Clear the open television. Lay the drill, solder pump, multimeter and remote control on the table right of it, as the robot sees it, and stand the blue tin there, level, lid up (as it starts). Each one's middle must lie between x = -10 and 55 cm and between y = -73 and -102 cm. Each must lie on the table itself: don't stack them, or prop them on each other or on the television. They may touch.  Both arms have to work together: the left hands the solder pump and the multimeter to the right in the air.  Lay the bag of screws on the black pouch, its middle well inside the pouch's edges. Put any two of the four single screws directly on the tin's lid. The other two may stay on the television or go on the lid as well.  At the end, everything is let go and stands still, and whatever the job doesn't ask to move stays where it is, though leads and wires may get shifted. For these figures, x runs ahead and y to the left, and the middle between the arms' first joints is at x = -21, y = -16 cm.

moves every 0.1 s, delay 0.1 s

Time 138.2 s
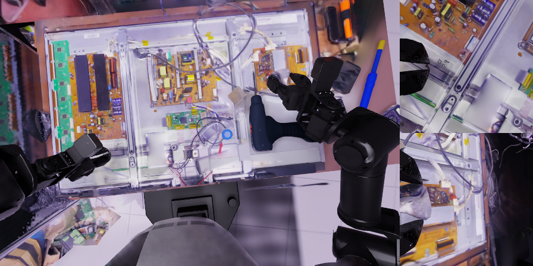C589 R572666303494574567600501508059e597620185 L424681236519597514560500420008e363579182

R566501513499507499490 L524485507499512500493
R565501513499507499490 L541481513500518499493
R566499515500508499490e508492509 L549482516500522499493
R565500515500508499490e506494511 L561488515499526498493
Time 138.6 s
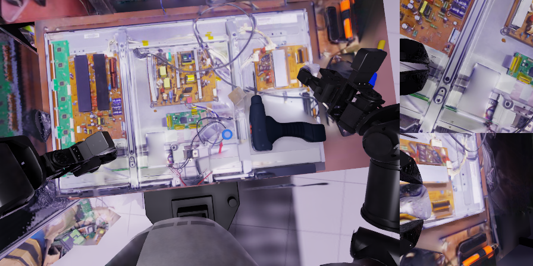C589 R597667309500575567600501498059e603614187 L434676239521597509544499410008e366584191

R563501515500508499490 L566492516499528497493
R562506514500508499490 L568497513499528497493
R561511514500507499490 L566500513499527498493
R554521511500507500490 L566502512499526497493
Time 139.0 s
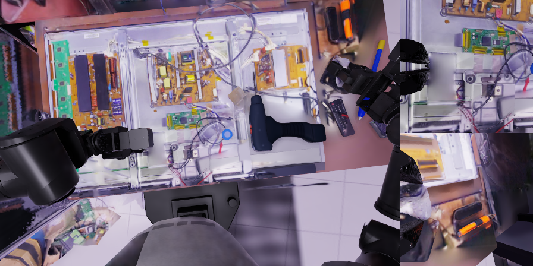C589 R622669315508574567599501487059e606611193 L461673246527596499507497400007e379589214

R550526510500507499490e497499520 L565502513500525497493
R538534507499505500490e493503521 L563503512501523497493
R528535507500504500490 L565503511502521496494
R517535503 L564505511502519495494e547508524
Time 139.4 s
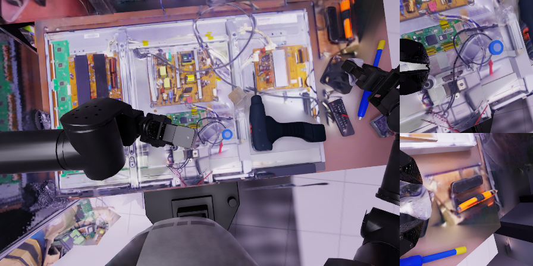C589 R641679319514574566598500479059e605610200 L488672251531595489472498404007e397587232

R509533501499501500490 L564507510502518495494e548511519
R503527500 L559512506502515495494
R500521500 L555516505503513495494
R500514500 L543519503502510497494
